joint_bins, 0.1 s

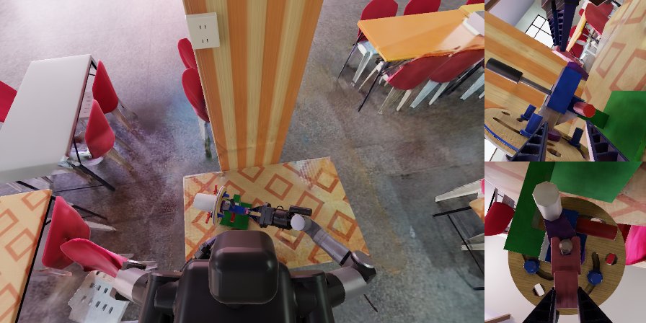R joints -20 -55 41 -105 -108 27 3, 349 -45 192, 32 80 -51, -94 22 -26, 19. L joints -18 51 -98 -88 -117 74 1, 227 99 162, 71 -70 6, -33 -41 -85, 35. Camera 37 -32 1314, 48 2 -88, 0 -100 -2

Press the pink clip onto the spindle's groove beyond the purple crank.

128 129 128 129 128 128 127 0 128 128 128 128 128 128 128 89
